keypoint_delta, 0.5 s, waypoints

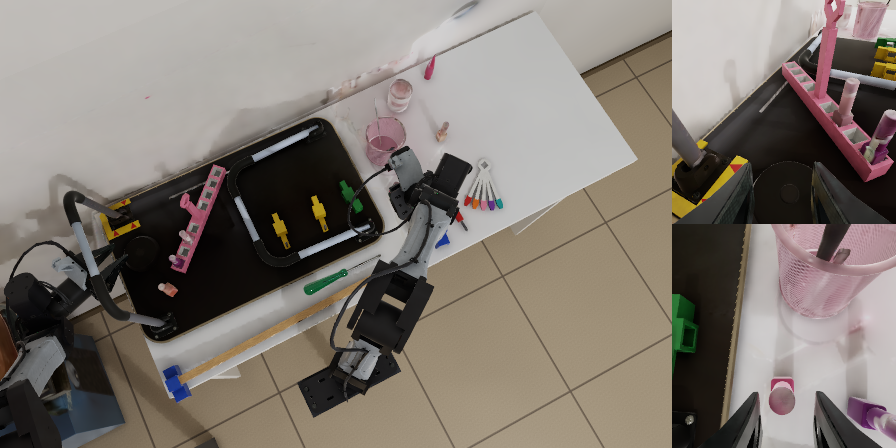R 141 1168 401, -30 81 51, 86 -1 51, 32. L -458 1150 245, 59 26 76, 79 0 -62, 36. Camera 1249, 0 97 26, 100 0 0

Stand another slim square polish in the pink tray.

R494512504507502502500503496 L500500500504500497497500503
